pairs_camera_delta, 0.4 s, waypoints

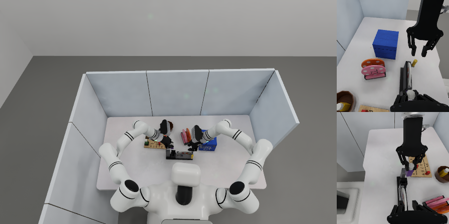R 138 231 1280, -48 49 73, 3 -82 57, 25. L 23 217 1313, 56 43 71, 10 81 -58, 20. Camera 1381, -2 -57 -82

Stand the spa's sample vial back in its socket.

R: position x=+0 y=+0 z=+0 grip=+1 | L: position x=-59 y=-34 z=+29 rotation rx=+0.2 ry=-15.4 rz=-21.3 grip=-20
